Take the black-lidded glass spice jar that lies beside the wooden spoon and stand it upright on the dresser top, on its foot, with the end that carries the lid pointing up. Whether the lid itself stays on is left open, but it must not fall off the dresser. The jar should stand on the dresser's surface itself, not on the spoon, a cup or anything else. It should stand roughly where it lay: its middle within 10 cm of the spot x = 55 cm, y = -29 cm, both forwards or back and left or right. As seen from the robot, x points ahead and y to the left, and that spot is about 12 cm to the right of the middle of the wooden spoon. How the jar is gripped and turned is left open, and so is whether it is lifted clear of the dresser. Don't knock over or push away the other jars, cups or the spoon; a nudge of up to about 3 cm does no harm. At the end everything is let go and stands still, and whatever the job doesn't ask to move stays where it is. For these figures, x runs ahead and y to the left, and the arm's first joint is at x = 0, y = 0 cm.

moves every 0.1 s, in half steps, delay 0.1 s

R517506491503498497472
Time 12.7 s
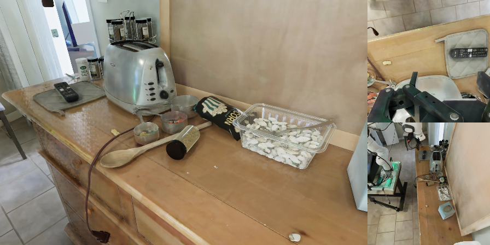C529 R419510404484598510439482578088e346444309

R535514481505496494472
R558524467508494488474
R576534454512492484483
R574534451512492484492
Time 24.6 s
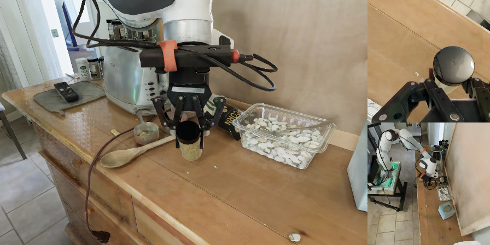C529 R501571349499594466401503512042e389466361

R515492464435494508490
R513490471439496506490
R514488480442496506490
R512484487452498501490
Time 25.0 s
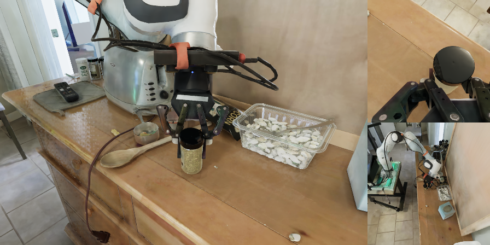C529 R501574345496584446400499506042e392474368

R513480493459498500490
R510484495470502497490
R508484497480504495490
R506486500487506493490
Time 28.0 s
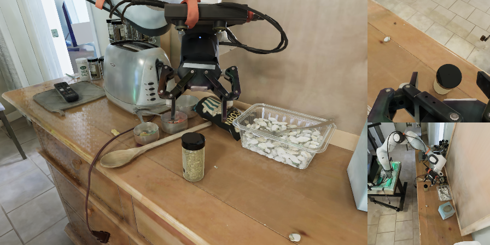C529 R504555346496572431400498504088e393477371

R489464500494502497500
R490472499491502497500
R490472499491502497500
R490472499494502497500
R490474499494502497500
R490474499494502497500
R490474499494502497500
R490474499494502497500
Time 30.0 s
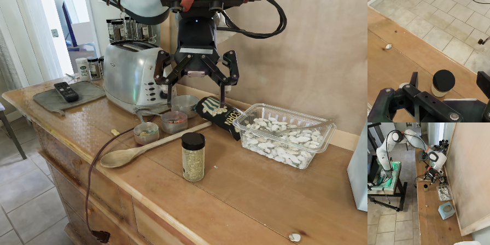C529 R503550346496571429400500505088e391475370

hold
hold
hold
hold
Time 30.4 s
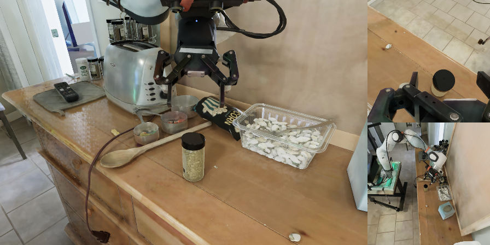C529 R503550346496571429400500505088e391475370

hold
hold
hold
hold
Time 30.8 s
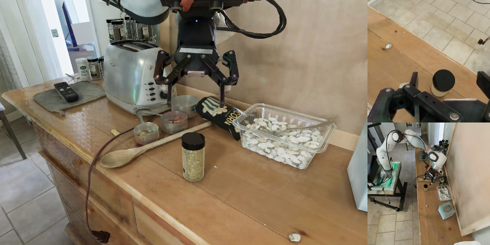C529 R503550346496571429400500505088e391475370

hold
hold
hold
hold
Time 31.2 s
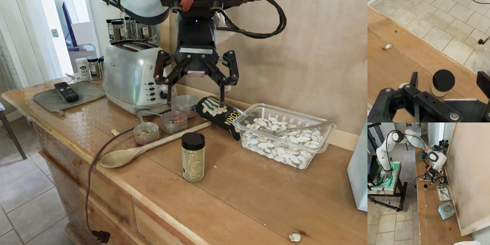C529 R503550346496571429400500505088e391475370

done
